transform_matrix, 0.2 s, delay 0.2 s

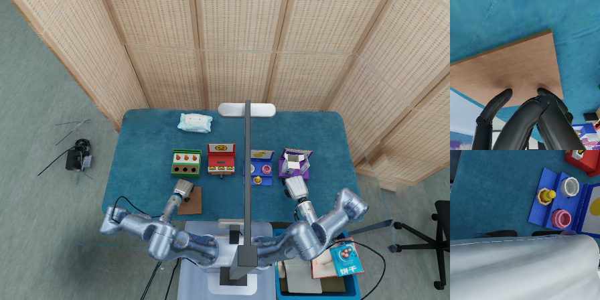R 303 -246 170, 23 44 -87, 89 27 37, 18, tips -6 99 110, -24 114 139, -25 80 84, -39 82 69, -57 80 62. L 300 228 19, -14 -48 -86, 96 -27 -1, 34, tips 28 92 117, 56 119 141, 46 80 85, 53 84 62, 67 80 48. Camera -134 30 1366, 47 1 -88, 3 -100 0
right matrix: -0.394 0.890 0.230 0.303 0.859 0.267 0.436 -0.246 0.327 0.369 -0.870 0.170; gripper: 0.018; thumb: -0.006 0.099 0.110; index: -0.024 0.114 0.139; middle: -0.025 0.080 0.084; ring: -0.039 0.082 0.069; little: -0.057 0.080 0.062
left matrix: 0.230 0.963 -0.141 0.300 0.834 -0.269 -0.482 0.228 -0.502 -0.007 -0.865 0.019; gripper: 0.034; thumb: 0.028 0.092 0.117; index: 0.056 0.119 0.141; middle: 0.046 0.080 0.085; ring: 0.053 0.084 0.062; little: 0.067 0.080 0.048

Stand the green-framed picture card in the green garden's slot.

right gripper: 0.024; thumb: -0.006 0.100 0.109
left matrix: 0.234 0.962 -0.141 0.297 0.833 -0.273 -0.481 0.224 -0.501 -0.005 -0.865 0.013; gripper: 0.039; thumb: 0.027 0.092 0.116
